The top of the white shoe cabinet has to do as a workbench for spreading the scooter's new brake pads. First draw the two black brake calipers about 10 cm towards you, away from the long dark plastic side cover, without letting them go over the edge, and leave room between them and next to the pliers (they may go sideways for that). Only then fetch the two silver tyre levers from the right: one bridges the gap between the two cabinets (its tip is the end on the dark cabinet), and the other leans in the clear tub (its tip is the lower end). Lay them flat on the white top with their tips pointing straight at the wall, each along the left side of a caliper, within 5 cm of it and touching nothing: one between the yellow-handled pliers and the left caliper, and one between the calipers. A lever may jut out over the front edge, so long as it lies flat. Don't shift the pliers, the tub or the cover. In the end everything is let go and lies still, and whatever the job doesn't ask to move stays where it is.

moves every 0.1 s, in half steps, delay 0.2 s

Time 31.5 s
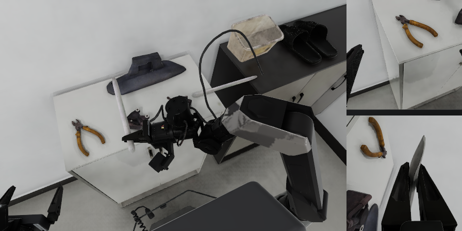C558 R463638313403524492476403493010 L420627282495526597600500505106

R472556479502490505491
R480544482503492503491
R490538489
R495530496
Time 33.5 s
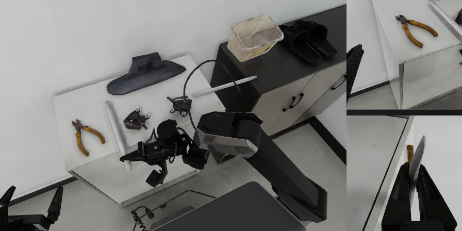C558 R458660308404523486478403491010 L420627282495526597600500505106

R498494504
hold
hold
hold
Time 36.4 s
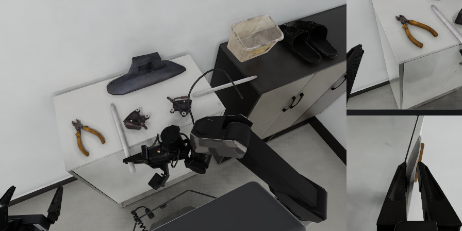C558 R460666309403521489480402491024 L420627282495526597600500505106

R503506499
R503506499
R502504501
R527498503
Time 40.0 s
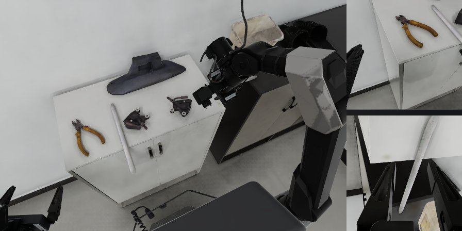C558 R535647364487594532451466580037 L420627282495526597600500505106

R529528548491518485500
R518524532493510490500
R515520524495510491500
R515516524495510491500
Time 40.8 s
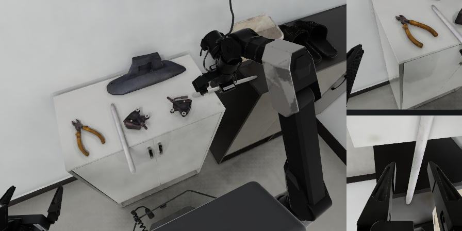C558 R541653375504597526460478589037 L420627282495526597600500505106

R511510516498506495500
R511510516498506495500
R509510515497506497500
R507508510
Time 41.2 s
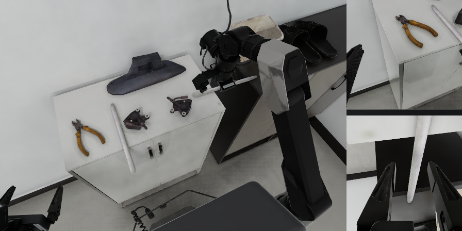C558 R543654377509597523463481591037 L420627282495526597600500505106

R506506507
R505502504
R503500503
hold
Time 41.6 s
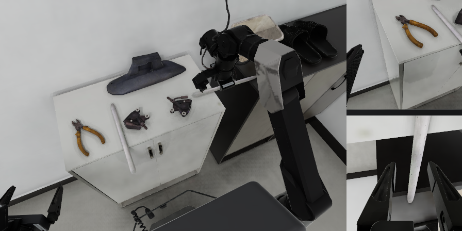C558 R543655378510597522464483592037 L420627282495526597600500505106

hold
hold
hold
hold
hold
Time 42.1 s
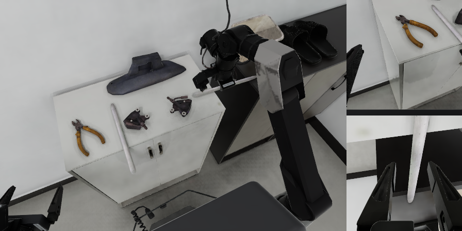C558 R543655379510597522464482592037 L420627282495526597600500505106

R503520512502502501500
R505536522
R505538518
R504538511497502497500
R503534508
R503532508
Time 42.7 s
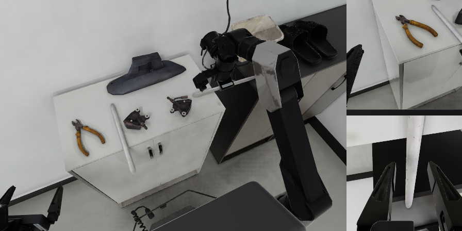C558 R544661382510597523466481592037 L420627282495526597600500505106

R504526506
R503522503
R503518503
R503518503
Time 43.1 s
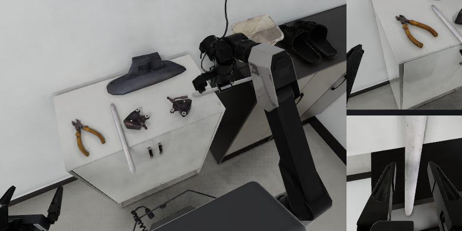C558 R545665384511597523467482592037 L420627282495526597600500505106

R501518503
R501518503
R500512500
R500506500
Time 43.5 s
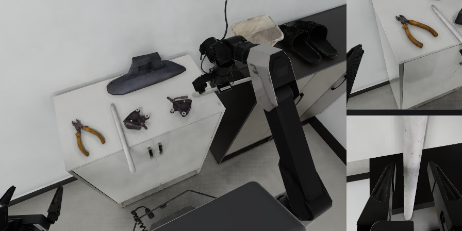C558 R545668385511597523467482592037 L420627282495526597600500505106

hold
hold
hold
R500502500500500500462
R500502500500500500462
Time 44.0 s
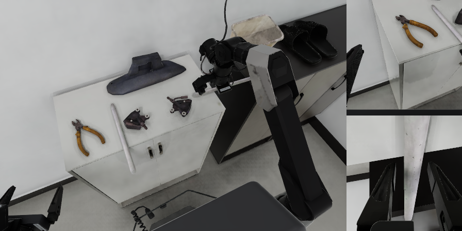C558 R545669385511597523466482592037 L420627282495526597600500505106

R500500500500500500476
R501500498500500500483
R501500498500500500483
R500500500500500500483
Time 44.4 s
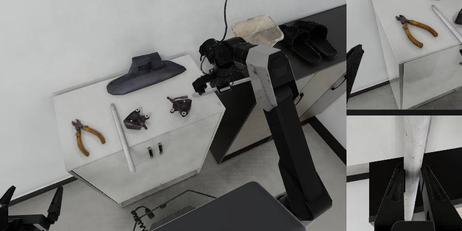C558 R545669385511597523466482592018 L420627282495526597600500505106

R496478494
R494456489
R481426474501484503490
R466404463506470505490
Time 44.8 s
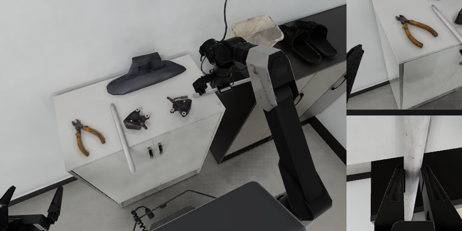C558 R546668383512597521466484593018 L420627282495526597600500505106

R456392452506462505490
R454392446507460503490
R455406449507460503490
R454420451506460505490
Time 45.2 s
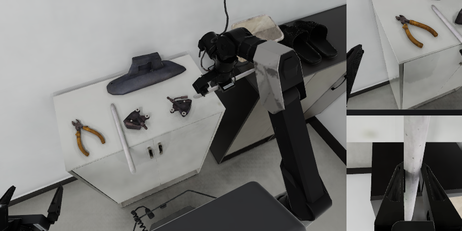C558 R540653374508597522446486583018 L420627282495526597600500505106

R452442455505460504490
R449460457505458504490
R446476458505458504490
R449484457503460503490
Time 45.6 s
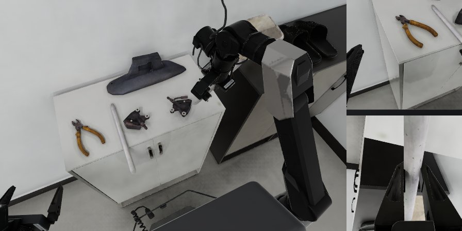C558 R532643366500597524425484564018 L420627282495526597600500505106

R448486459503460503490
R448486459503460503490
R448486459503460503490
R448486459503458503490
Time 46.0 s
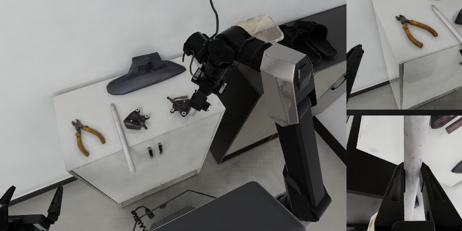C558 R524642358493597523410484541018 L420627282495526597600500505106

R446488458505458504490
R446488458502460505490
R447488457502460505490
R448488459503460503490
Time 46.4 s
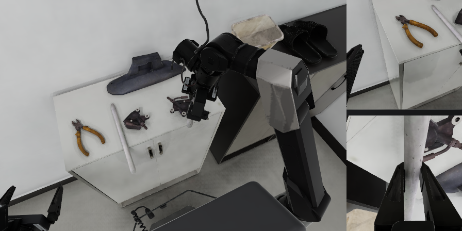C558 R516642351488597520403484518018 L420627282495526597600500505106

R447490461503460503490
R446490458501460503490
R446492458501460503490
R444492458502458505490
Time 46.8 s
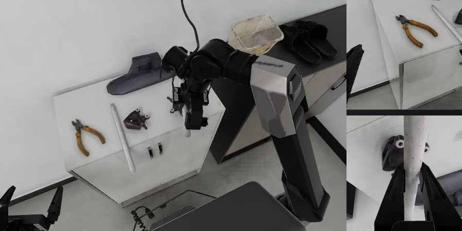C558 R507642344482597516402484491018 L420627282495526597600500505106

R449520468502464505490
R457542479501472503490
R473538486500482500490
R485536493500492500490
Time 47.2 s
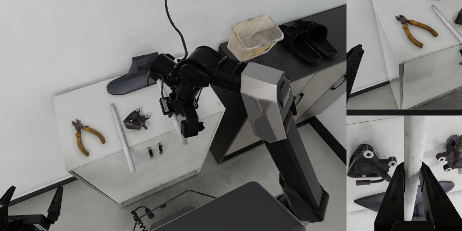C558 R497645337476597511409482464018 L420627282495526597600500505106

R490530502
R494528504
R496522505
R494514504
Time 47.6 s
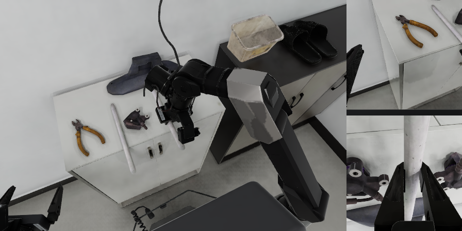C558 R496653337478597510410483461018 L420627282495526597600500505106

R494512504
R494510504
R496508505
R496508505
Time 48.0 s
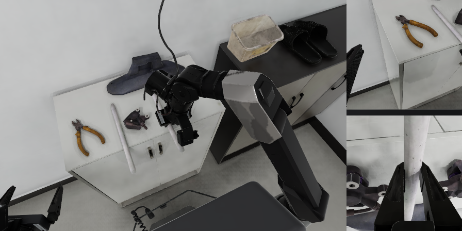C558 R495657337478597510410483460018 L420627282495526597600500505106

R496508505
R494504504
R495496502
R495492502
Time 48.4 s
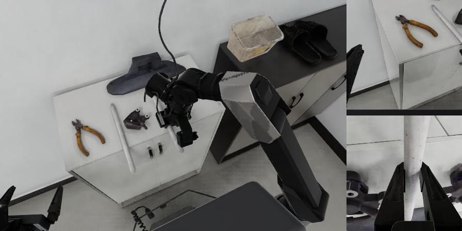C558 R495659337478597510410483460018 L420627282495526597600500505106

R495490502
R495490502
R495490502
R497492503
R497492503
R499496502
hold
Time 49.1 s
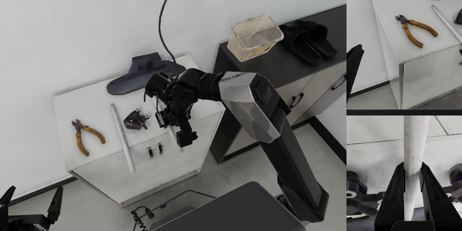C558 R495659337477597510410483460018 L420627282495526597600500505106

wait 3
R503512503
R505522504
R508526506
R507518503
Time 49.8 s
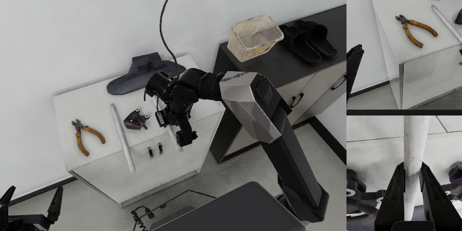C558 R495660338476596511410482460018 L420627282495526597600500505106

R504516502
R503518499498502499490
R501520498
R503520499
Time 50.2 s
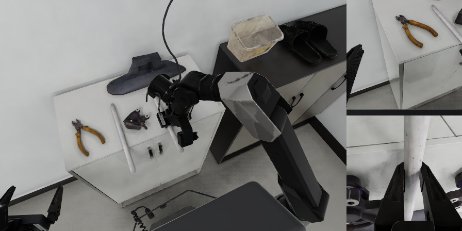C558 R495663339476596511410482460018 L420627282495526597600500505106

R503522499
R503516499
R503510499
R500506500
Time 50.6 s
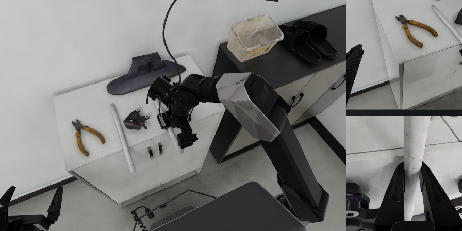C558 R496665339476596510410482460018 L420627282495526597600500505106

R501504498
R501504498
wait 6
R500500500500500500514
R500500500500500500513
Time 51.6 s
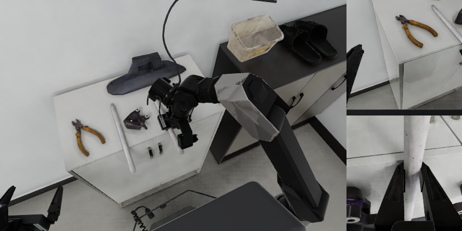C558 R496666339476597510410482461018 L420627282495526597600500505106

R500500500500500500511
hold
hold
hold
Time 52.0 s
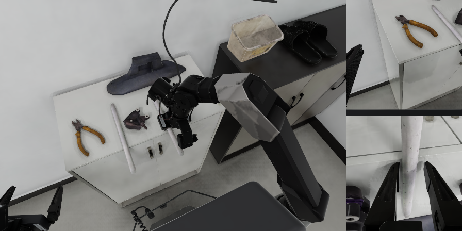C558 R496666339476597510410482461029 L420627282495526597600500505106

hold
R506480496
R511456496
R525430494
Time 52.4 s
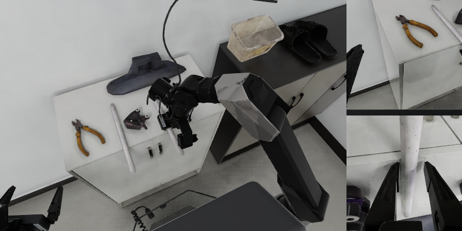C558 R496666339477597510410482461029 L420627282495526597600500505106

R538416493
R565420487
R581428486
R591434482
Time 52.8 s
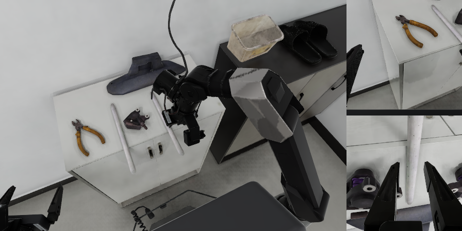C558 R503653337476597510410482461029 L420627282495526597600500505106

R592434484
R592434484
R592434484
R557456490
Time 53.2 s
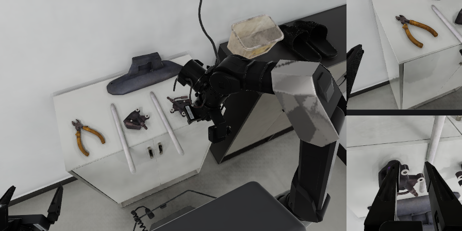C558 R520643333477597509410482460029 L420627282495526597600500505106

R523478497
R504496500
R503502499
hold
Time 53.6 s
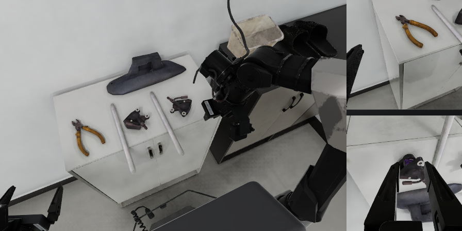C558 R527637332476596511410482461029 L420627282495526597600500505106

hold
hold
hold
hold
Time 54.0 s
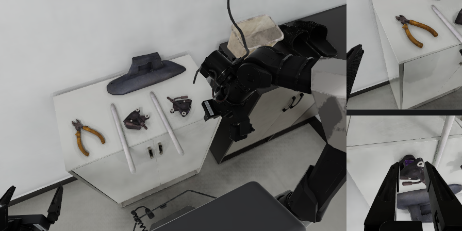C558 R527637332476596511410482461029 L420627282495526597600500505106

hold
hold
hold
hold
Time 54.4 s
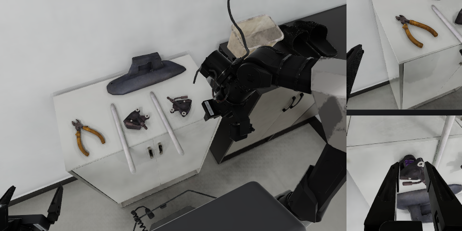C558 R527637332476596511410482461029 L420627282495526597600500505106

hold
hold
hold
hold
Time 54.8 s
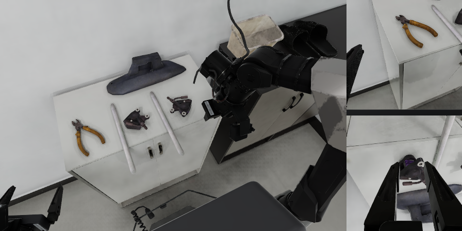C558 R527637332476596511410482461029 L420627282495526597600500505106

hold
hold
hold
hold
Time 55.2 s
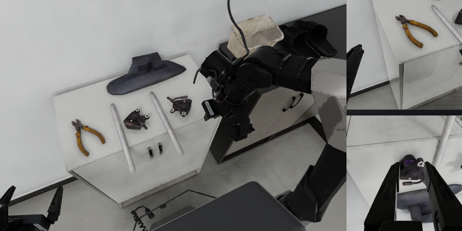C558 R527637332476596511410482461029 L420627282495526597600500505106

done
